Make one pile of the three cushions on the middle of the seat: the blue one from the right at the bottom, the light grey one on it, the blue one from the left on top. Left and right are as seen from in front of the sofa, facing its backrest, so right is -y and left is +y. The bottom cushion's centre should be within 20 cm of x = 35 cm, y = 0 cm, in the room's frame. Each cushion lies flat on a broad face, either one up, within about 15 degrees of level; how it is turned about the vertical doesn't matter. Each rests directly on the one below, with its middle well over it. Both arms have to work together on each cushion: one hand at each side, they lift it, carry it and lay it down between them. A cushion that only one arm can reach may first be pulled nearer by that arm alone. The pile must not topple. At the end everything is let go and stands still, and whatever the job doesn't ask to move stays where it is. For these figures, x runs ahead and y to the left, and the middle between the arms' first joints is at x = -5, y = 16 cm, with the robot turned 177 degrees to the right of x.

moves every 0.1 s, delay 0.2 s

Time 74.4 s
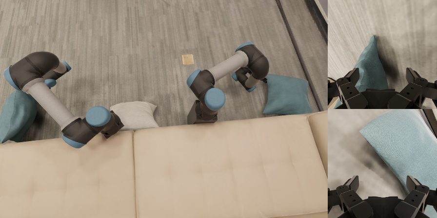C572 R732863434575561474536431437085 L241834397454584470589543485085

R500502504493495499500 L495477507496497496500
R500502504493495499500 L494477506497497496500
R500502504493495498500 L494476505497497496500
R501502504493495498500 L494475505497497496500
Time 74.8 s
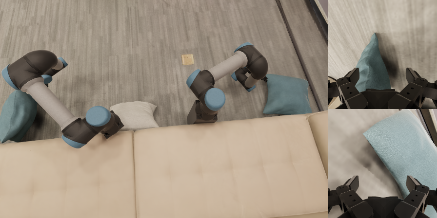C572 R732862435576559475538427443085 L240828398458584466591539485085

R501502504493495498500 L493474504497497495500
R501502504493495498500 L493474503496497495500
R500502504493495498500 L493474502496497495500
R500502504494495499500 L493476501497497496500
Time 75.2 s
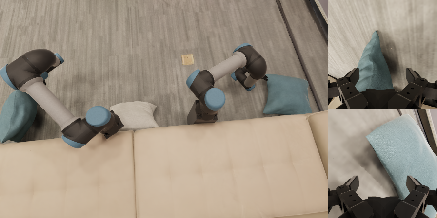C572 R733862436578557475539424448085 L239823400462585463592536486085

R500502504494495499500 L493476500497496496500
R500502504494495499500 L493476499497496496500
R500502504493495499500 L492476499497496496500
R500502504493495498500 L492475498497496496500
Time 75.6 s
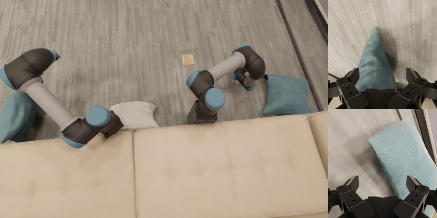C572 R734861438580554475540421454085 L238817400466585459594532487085

R500502504493495498500 L492475498497496496500
R500502504493494498500 L492474497497496496500
R500502504493494498500 L492474497497496496500
R500503504493495499500 L492476497497496497500
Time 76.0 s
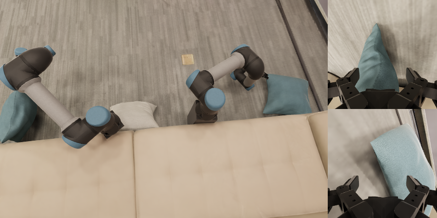C572 R734860439582552476540418460085 L236812400470585456595528489085

R500503504493495499500 L492476496497496497500
R500502504493495499500 L492476495497496497500
R500502504493495499500 L493476494497496497500
R500502504493495498500 L493475493497496496500
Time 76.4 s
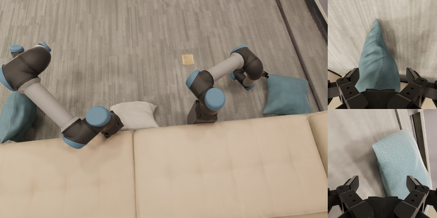C572 R735860441584550477541415466085 L235806399474584453596525491085

R500502504493495498500 L493475493498496496500
R500502504493495498500 L493475493498496496500
R500502504493495498500 L493475493498496496500
R500502503494495499500 L493477493498496497500
